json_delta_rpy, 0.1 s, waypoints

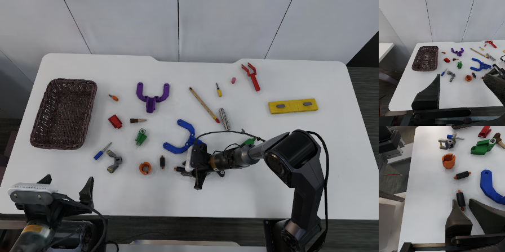R 215 4 25, 2 72 -70, 98 -16 -13, 31. L 117 297 285, 86 -5 -51, -6 -100 0, 99. Camera -9 15 903, 41 -3 -91, -1 -100 3

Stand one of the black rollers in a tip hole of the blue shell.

{"right": {"position": {"x": 0.1, "y": 8.2, "z": -4.6}, "rotation": {"roll": 0.3, "pitch": -0.4, "yaw": 0.0}}, "left": {"position": {"x": 0.0, "y": 0.0, "z": 0.1}}}
